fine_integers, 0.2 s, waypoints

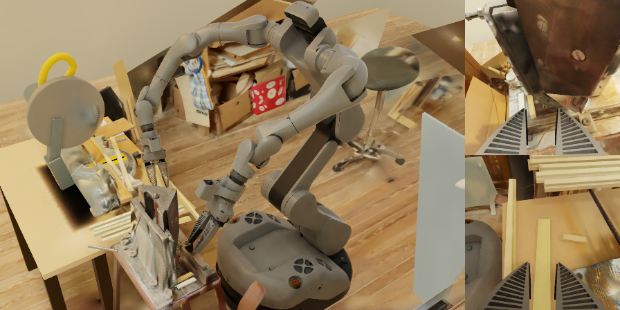R 539 -212 29, 11 58 -80, 98 -18 1, 38. L 685 340 229, 62 -2 -78, -17 -98 -12, 43. Base. Camera 1203 1327 1320, -46 -69 -56, -83 55 0
53856,-21230,2939,-20404,-17029,-6767,3761,68458,34043,22904,-29009,3126,-10121,4325,0,0,0

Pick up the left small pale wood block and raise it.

53774,-21001,3742,-20931,-16529,-6768,3922,68405,33932,22895,-29028,3132,-10121,4454,-2,5,4
